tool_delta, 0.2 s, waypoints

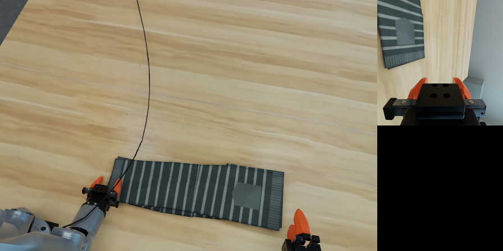R 236 734 80, 13 53 84, 9 -85 53, 45. L -222 897 211, 12 63 77, -99 1 15, 45. Camera 918, 0 92 39, 100 0 0

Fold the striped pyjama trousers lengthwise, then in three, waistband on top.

R500500500500500500501 L503501503500500501501
